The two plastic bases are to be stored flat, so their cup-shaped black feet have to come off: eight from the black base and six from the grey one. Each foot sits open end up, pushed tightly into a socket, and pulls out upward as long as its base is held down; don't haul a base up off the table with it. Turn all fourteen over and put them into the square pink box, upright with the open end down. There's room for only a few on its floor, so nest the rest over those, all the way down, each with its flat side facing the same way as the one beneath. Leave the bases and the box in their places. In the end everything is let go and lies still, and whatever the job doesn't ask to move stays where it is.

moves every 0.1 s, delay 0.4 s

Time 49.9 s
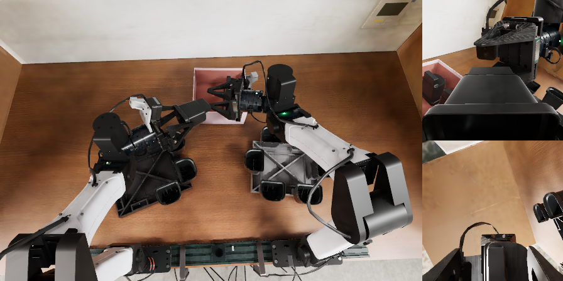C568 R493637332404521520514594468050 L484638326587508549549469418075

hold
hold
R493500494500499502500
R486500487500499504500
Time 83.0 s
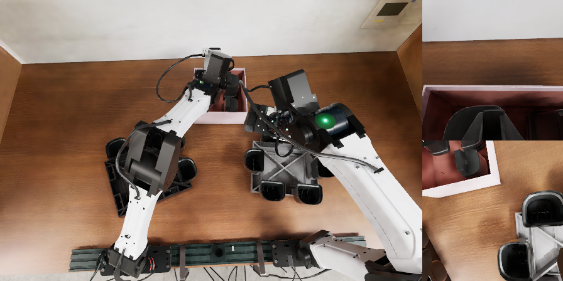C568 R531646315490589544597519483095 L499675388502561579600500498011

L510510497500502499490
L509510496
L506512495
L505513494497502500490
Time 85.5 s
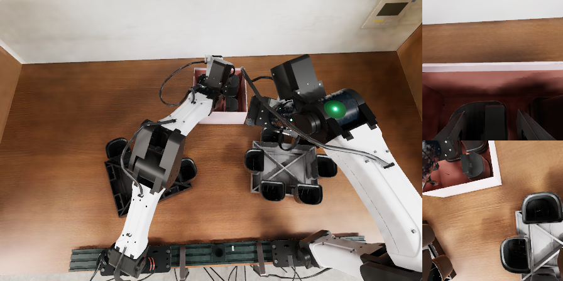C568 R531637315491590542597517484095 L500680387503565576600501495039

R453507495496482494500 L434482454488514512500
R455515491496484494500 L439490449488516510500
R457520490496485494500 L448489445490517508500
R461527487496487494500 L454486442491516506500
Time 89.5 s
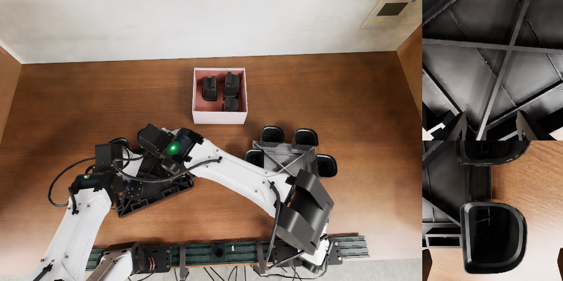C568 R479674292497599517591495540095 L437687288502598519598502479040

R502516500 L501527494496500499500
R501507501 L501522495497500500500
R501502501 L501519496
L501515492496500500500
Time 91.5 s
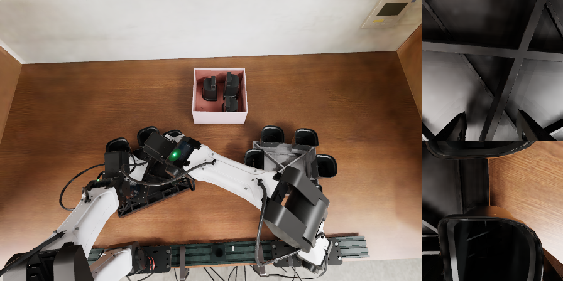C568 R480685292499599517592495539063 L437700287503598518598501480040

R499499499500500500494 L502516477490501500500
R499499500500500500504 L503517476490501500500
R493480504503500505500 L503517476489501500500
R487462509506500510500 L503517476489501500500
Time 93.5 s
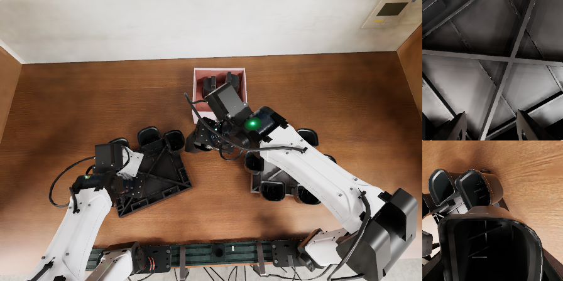C568 R489654307450584520584553486062 L438686292506597525598499482040

R513490513471501540500 L549449546498469444505
R516496505470496537500 L549446544495473442500
R505497493475493528500 L548447542489480441500
R494496486480491519500 L547449540485485441500
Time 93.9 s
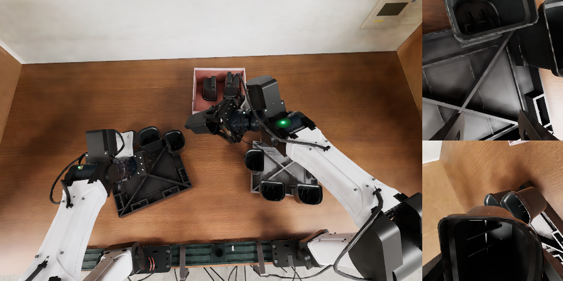C568 R492645320422557526546580461062 L449674306530586542592462511043

R490499483485492511500 L545454539482492442500
R493500485490494506500 L545459535478498443500
R495502487493495503500 L542470524474505448500
R496502489496495502500 L538479514470510452500
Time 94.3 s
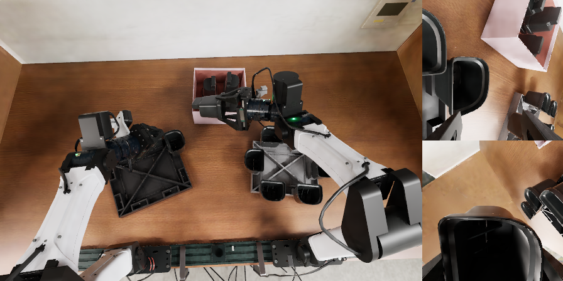C568 R498641329407530522514583446062 L462659321558561554554422532047

R496502490497496501500 L538488503475509466500
R496502491498496501500 L540493495480507479500
R497502493498497501500 L531496493486505489500
R498501495 L518503494488503494500
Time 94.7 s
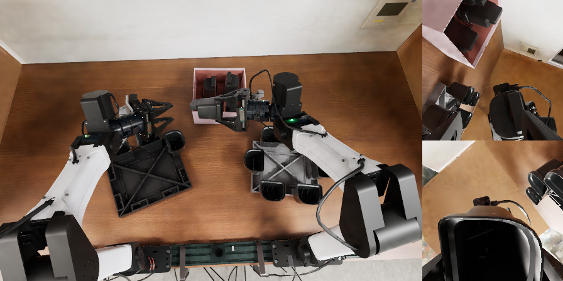C568 R497639327405526517510578439062 L472648335580531551507411544047

R499501498 L509505497492501496500
L508505497495501498500
L508505497495502498500
L508505497496502499500
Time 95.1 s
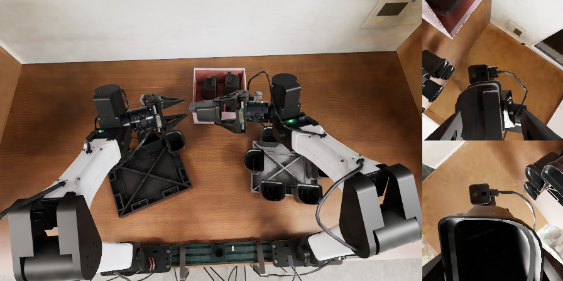C568 R497639325404525514511577438062 L481644335588521543492418557047

L506504498497502499500
L503504499
L501504500
L501503500
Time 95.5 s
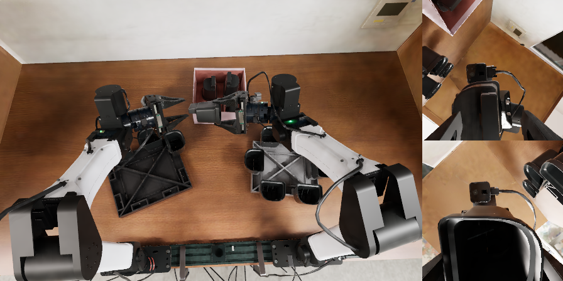C568 R496639325404525513511577437062 L482645335588520542490420559047

hold
hold
hold
hold
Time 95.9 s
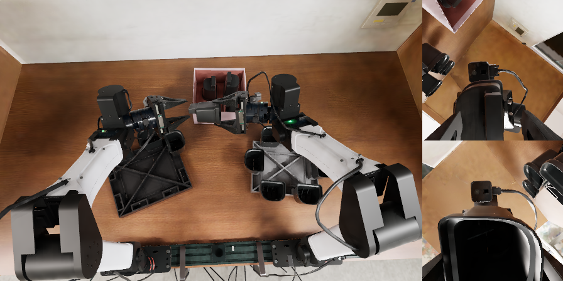C568 R496640325404525513511577437062 L483645334589521541490421561047

L508497504500502499500
L516495507499504498500
L517495505499504498485
L513492503501502499485
L506491503503500500492
L502491504503499500500
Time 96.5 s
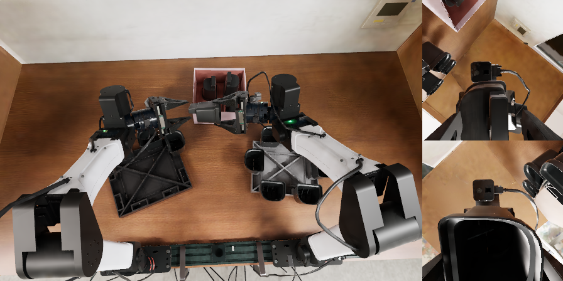C568 R496640325404525513511577437062 L485647334590521539491423563047

L501492504503499500500
L500492504504499500500
L500492504504499500500
L499493504503499501500
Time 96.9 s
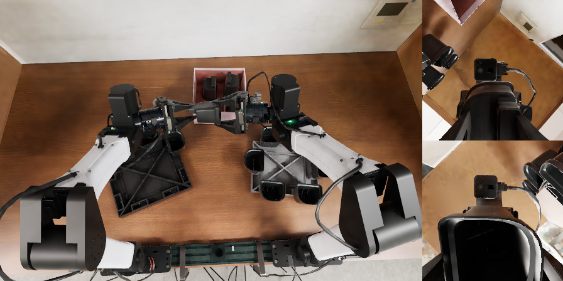C568 R496640325404525513511577437062 L489648333591521535492425566033

L499494503
L499494503
L499494503
L499496502
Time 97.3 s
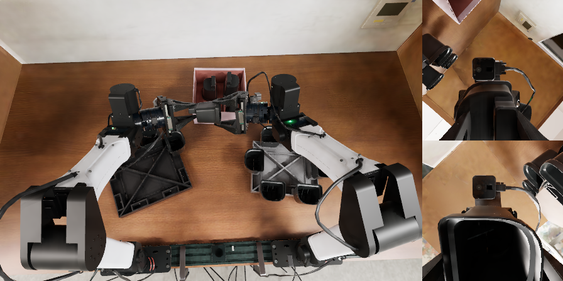C568 R496640325404525513511577437062 L489647334591521535492424565033

L500497501
L500497500
L500497500
L500497500
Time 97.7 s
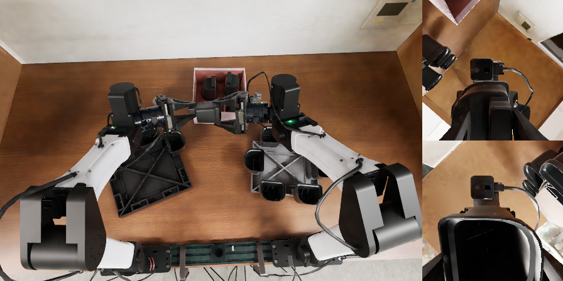C568 R496640325404525513511577437062 L489646334591521536492424565033

L500497499502500500468
L500498499501500500468
L500499499501500500489
L500500498500500499490
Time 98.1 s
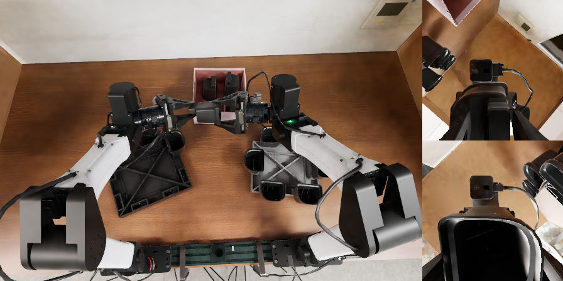C568 R496640325404525513511577437062 L489646335591521536492424564033

L500500498500500499490
hold
R500499500501500499514 L500500498
R500499500501500499514 L501501498
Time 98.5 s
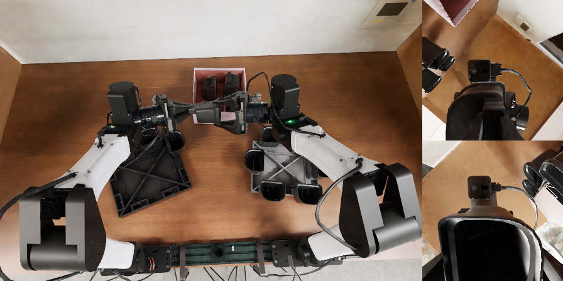C568 R496640325404525512511577437062 L489646335591521537492423564011

R500499500501500500509 L500501498
R500497500 L500505497
R500497500 L501505498
R500498500 L501504499
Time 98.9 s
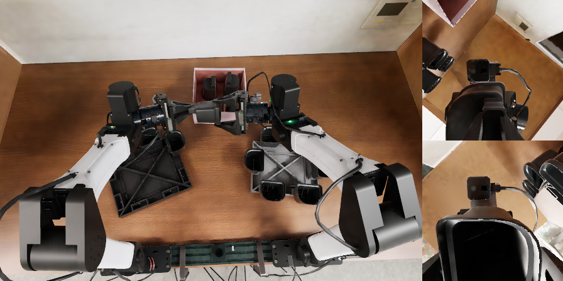C568 R496640325404525513512577437071 L489645335591520537492422562011

R516485500505500500520 L491501509501499504490
R532472500509501499520 L482501518503497508490
R541464506518506491509 L495492535512496521490
R541456514529509483500 L508485551521496534490
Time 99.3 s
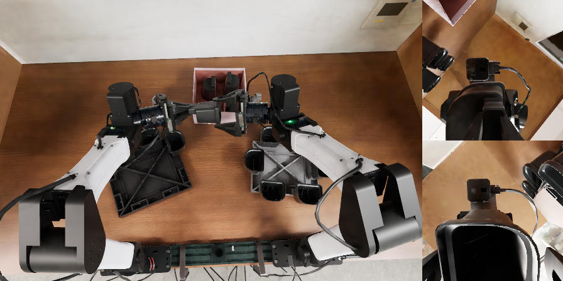C568 R496640325404525513512576437075 L489645335591520537491423563011

R532461514536509474500 L515486553526497544490
R527471513538509468500 L517490548527500550490
R529480512536508462500 L508497544527502554490
R532484511533507459500 L501501543526505557490
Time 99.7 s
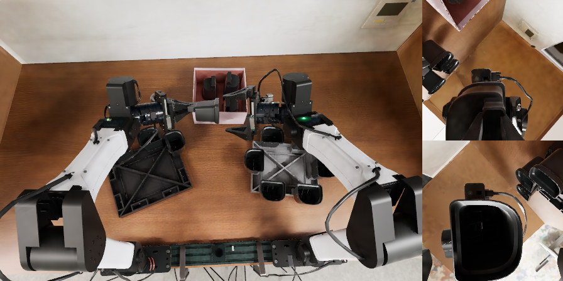C568 R505638324407532516515575436095 L489644337588530537498424565011

R534485510531504456500 L496509542524510559490
R537485509529503454500 L493514542522513561490
R537492513524499451500 L491524541519518561490
R537498517519497449500 L490530539517521562490
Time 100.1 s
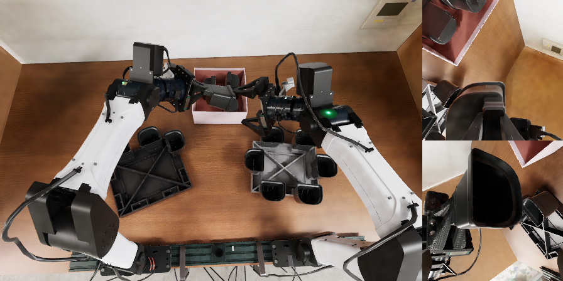C568 R512634324422553534537582456095 L498639347570558542537420548011

R534501519516495451500 L489533534513522559490
R532506519512494452500 L488533529511522556490
R529509514507495459500 L487530524508515540490
R526506512506495466500 L486527520506508525490
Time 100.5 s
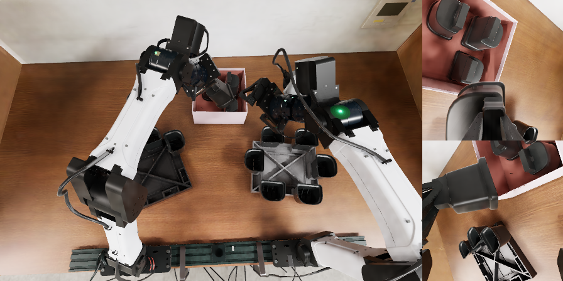C568 R520635324451574546572564473095 L501642355539581545581447525011

R519502510504498478500 L485517514504503515490
R512500507503499487500 L487513510502501510490
R507498505502500494500 L488511506500500508490
R504498504501501496500 L490509506501499507490
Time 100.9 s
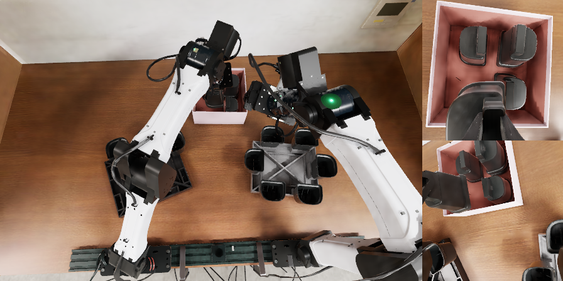C568 R529640327482585550594529485095 L502652361511588547599487502011

R503498503 L490509505501499506490
R502498503 L491510505500499506490
R502499502 L492508503499500505490
L495505503500500503490
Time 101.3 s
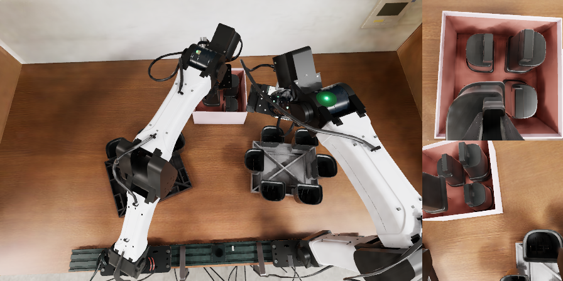C568 R533641328492585552598516488095 L501654363507587549600492500011

L497504502
L499502501
hold
L500502500
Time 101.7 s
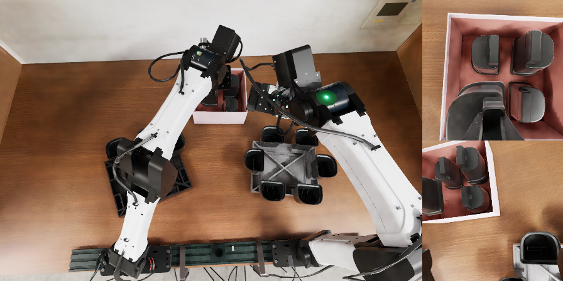C568 R534640329494585553598515487095 L499655363503587550600496500011

hold
L501502500
hold
L500502500
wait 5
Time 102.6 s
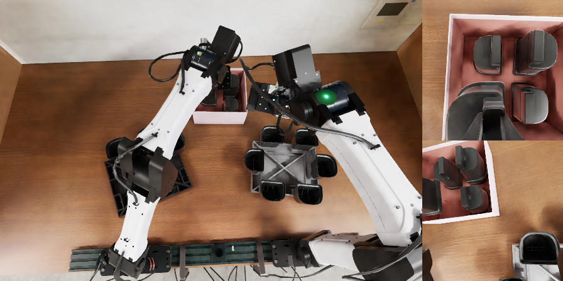C568 R534640329495585553598514487095 L499656364502586550600498499011

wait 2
L500502500500501499490
L500505501500503499490
L498514497500503499490
L497517495
L495514493
L496502496503501498490
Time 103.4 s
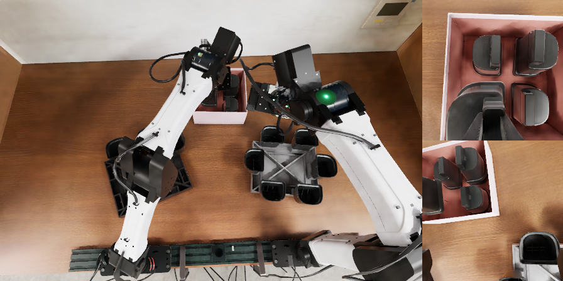C568 R534640329495585553598514487095 L499658364502587550600498499011

L497494500505501497490
L497493500505501497490
L497498500504500498490
L497503500503500498490
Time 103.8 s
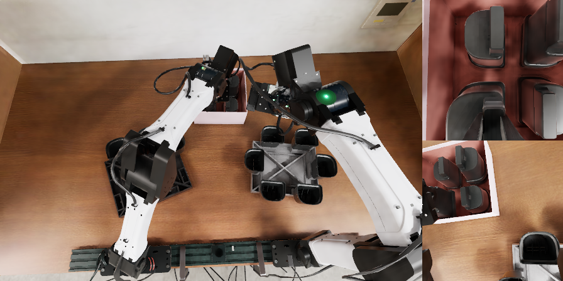C568 R534640329495585553598514487095 L499673363502589546600499497011

L498507501501500499490
L498512502
L499509503
L499508502501500500490
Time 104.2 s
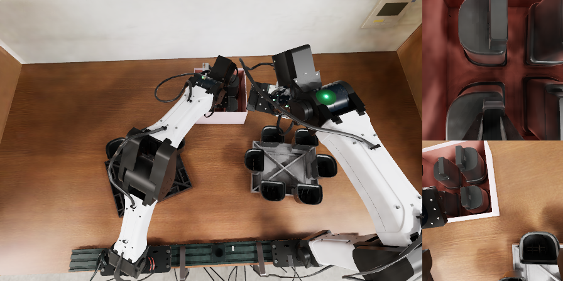C568 R534640329495585553598514487095 L499680362503588547600499497011

L499503502
L498501501501500500490
L498501501
L498502500
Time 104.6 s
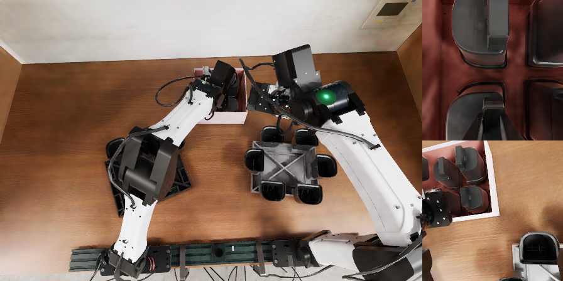C568 R534640329495585553598514487095 L499683363504587549600497497011

L497502499
L497502499
L497502499
L497502499
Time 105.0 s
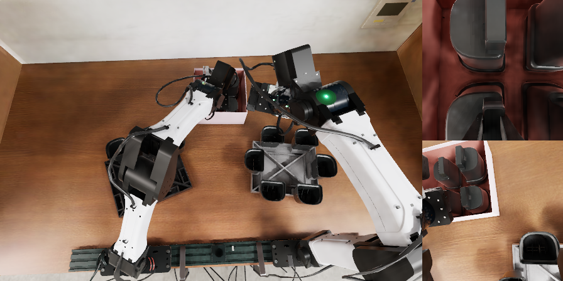C568 R534640329495585553598514487095 L500683364504586550600497497011

L497502499
L497502499
R499490500 L497502499499500501530
R499479500 L497501499499500501530
R490479499500497500500 L500450506507500497521
R482484496500494499500 L502398513515499494500
R474510489497490498500 L493379510515501495500
R472529484496489497500 L484368507516502495500
R471545482494488495500 L461409486508508501500
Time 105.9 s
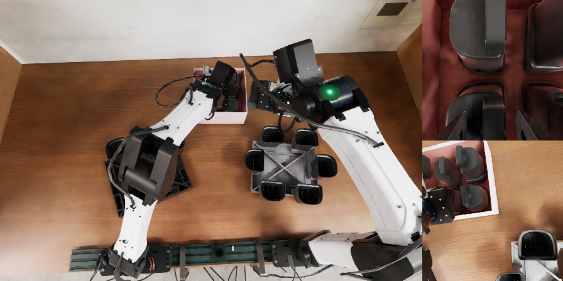C568 R534637328495586552598514487095 L499684363504586550600497497039

R472554478492487493500 L445457469500514506500
R468549482493487493500 L440491452493519510500
R465548485493487493500 L445501448493523510500
R459539492494487493500 L454497446495523507500
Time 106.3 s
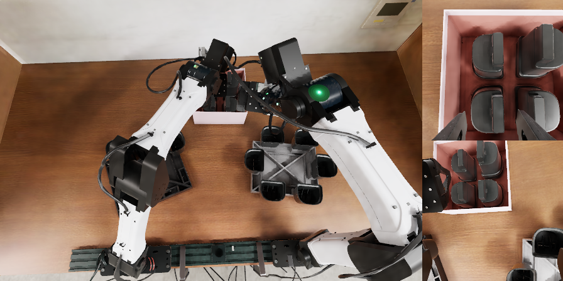C568 R525638325491586550599513496095 L496659364506583555600496495039

R457530496495488493500 L458491445498522505500
R454521501497489494500 L460489442498518503500
R453513503499490495500 L460492438497515503500
R454512503500492495500 L461493437496510501500
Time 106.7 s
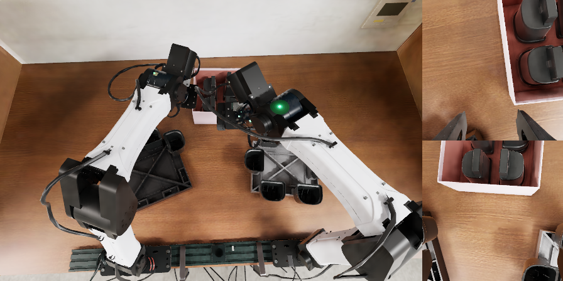C568 R513650320488590543599509510095 L474659349503589546598506482039

R454514502500493494500 L462494435495506501500
R454517501500493494500 L464492436496500499500
R454518500500494495500 L466490435496496499500
R458520497500494495500 L470501437497492498500
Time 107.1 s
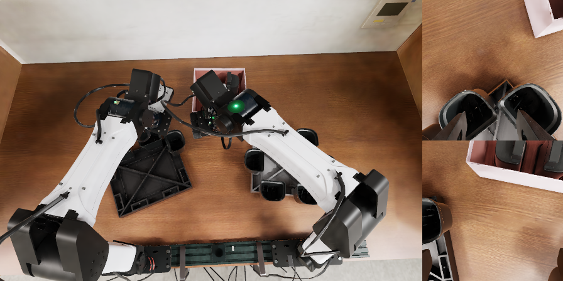C568 R497658319488593536597504522095 L457660329504592539594509468039

R460521495501495495500 L474514440497490498500
R467521494501496495500 L485540453494492497500
R474521494501497496500 L494557467493495497500
R487521498501499497500 L502560479492499496500
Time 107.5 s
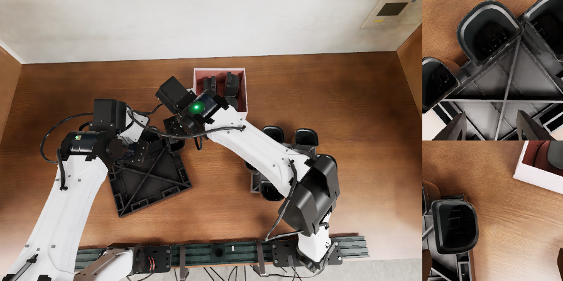C568 R481664319488594532595500533095 L442661307502595531595508471039

R497521502 L505553483491501496500
R502515504502502498500 L506530491494501497500
R507514501501502497500 L505511496498501497500
R508514499500502496500 L503498502
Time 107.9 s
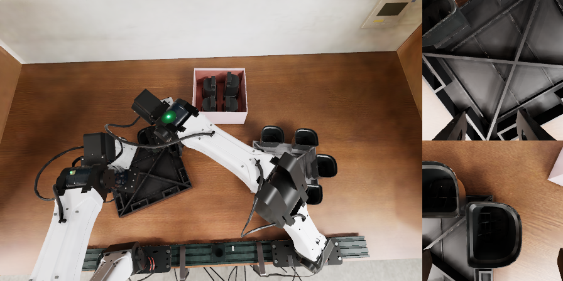C568 R470671316490595530592497540095 L436676292499597525598506480039

R508512499500502496500 L503496503
R507510500500502497500 L503497502
R507510500500502497500 L503497502
R505508500 L502497502
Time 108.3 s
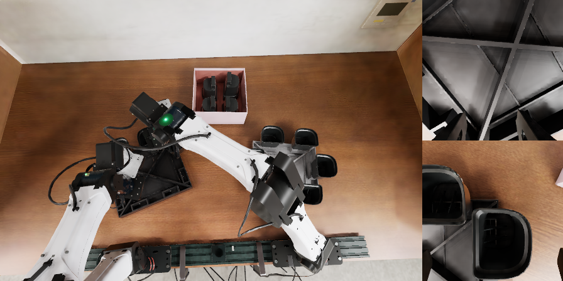C568 R468673317488594532592498540095 L436687287501599517598503479039

R504504500 L501497502
R502502500 L501497502
L500497501
L500498501
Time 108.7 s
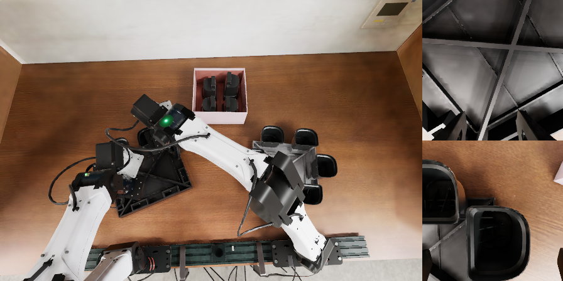C568 R469675316491594532592496539095 L437687287502598517598502479039

R499498500
R499498500
R499498500
R499498500
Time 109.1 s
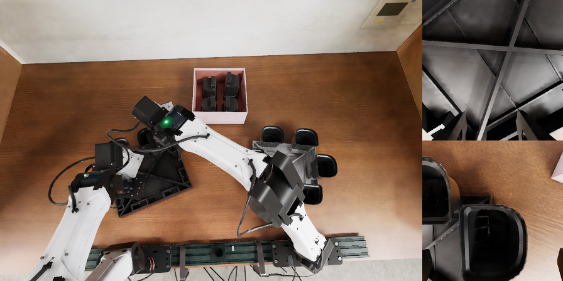C568 R470676316492594532592495538095 L437687288503598518598501479039

R499498500
hold
R499498500
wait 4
R500498501
R499498500
R499498500
R499507501 L499505501
R499515501500500500500 L499511502501499501500
R501524501 L499521501
R505532498497500497500 L500532494497499501500
R505528498498500497500 L501535490495499500500
R504524498498500497500 L501531490495500500500
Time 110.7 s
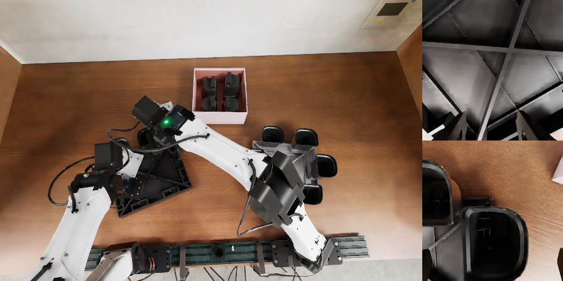C568 R469676317491594533592496538095 L437686289503598520598502479039

R505521498498500497500 L501525490495500500500
R505518498497500497500 L501522490496500500500
R505517497497500496500 L501519486494500500500
R505516497497500497500 L502518480492500500500
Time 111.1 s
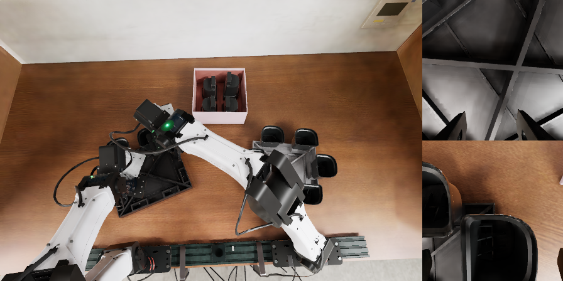C568 R468680318489593534592497538095 L437693291503597523598502479039

R505516498497500497500 L502518476490500500500
R505516498497500497500 L503519473489500500500
R505515498498500497500 L503520470489500499500
R505512498498500497500 L503521468488500499500
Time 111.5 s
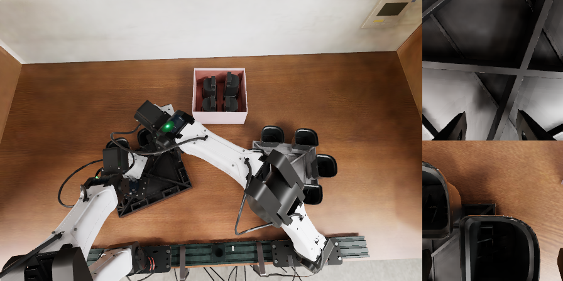C568 R468681318489593534592497538095 L437698290503598521598501479039

R503506500 L504521469488500499500
L503520469488500499500
L503520469488500499500
L503520469488500499500
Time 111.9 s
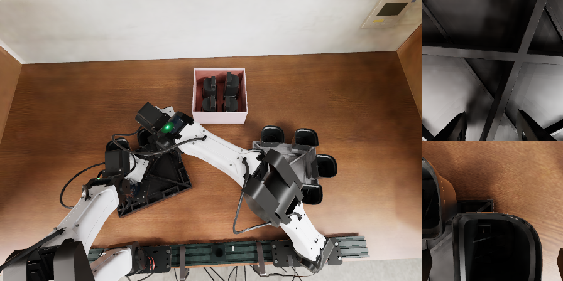C568 R469684317491594533592495538095 L437700287504598517598500479039

L503520469488500499500
L503520469489500500500
L503520470489500500500
L503520469488500499500
L503520470489500499500
L504520469488500499500
R499499500500499500494 L503520469488500499500
R499499500500499501494 L503520469488500499500
R499499500500500501488 L503520469488500499500
R499499500500499500488 L503520469489500500500
R499499500500499501488 L503520470489500500500
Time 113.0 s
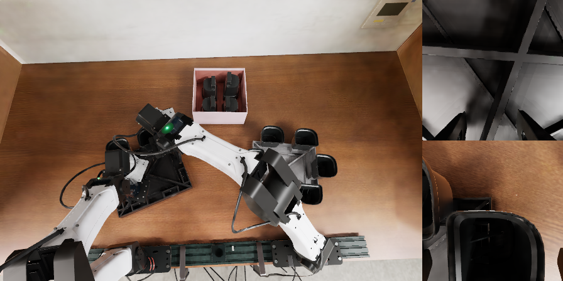C568 R469685317492594532592495538094 L437700287504598517598500479039

R499499500500499501488 L503520469488500499500
R499499500500500500488 L503520470488500499500
R499499500500500500488 L504520469488500499500
R499499500500500501488 L503520469489500499500
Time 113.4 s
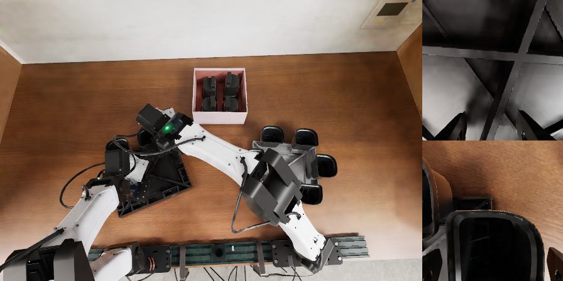C568 R469685317492594532592495538077 L437700287504598517598500479039

R499499500500500501488 L503520469489500499500
R499499500500500501494 L503520469488500499500
R499499500500500501494 L503519470489500500500
R499499500500500500494 L503520469488500500500
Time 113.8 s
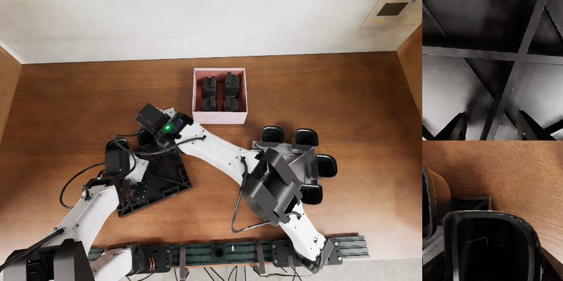C568 R470685317492594532592494538063 L437700287504598517598500479039

R499499500500500500504 L503520469488500499500
L503520469488500499500
L504520469488500499500
L503520469489500499500
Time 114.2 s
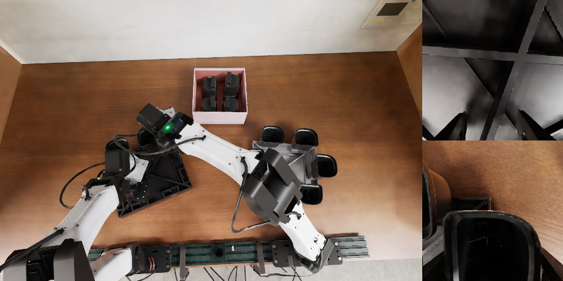C568 R469685317492594532592494538062 L437700287504598517598500479039

L503520470489500499500
L503520469488500499500
L503520470488500500500
L503520469488500500500
R494476505504500505500 L503520469488500499500
R489454510508500509500 L503520469489500499500
R488444511509501511500 L504520470489500499500
R488434512510501512500 L503520469488500499500
R489424511511501513500 L503520469488500500500
R490415510511501513500 L503520469488500500500
R503412512505506516500 L503520469488500499500
R519423511497511517500 L503520469488500499500
R534448514491519527500 L500503496499500501500
R543464519489526536500 L497486522509500502500
